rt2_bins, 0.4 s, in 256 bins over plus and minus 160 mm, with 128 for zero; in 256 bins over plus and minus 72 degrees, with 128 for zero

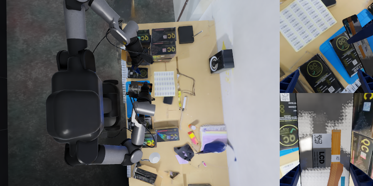R 329 97 166, 10 50 -86, 9 86 50, 70. L 320 224 234, 28 -49 -83, -65 -73 21, 88. Camera 280 -13 1174, 0 7 -100, 100 -8 0

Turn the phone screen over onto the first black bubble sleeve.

0 115 110 71 103 147 100 104 116 133 65 141 126 157 35
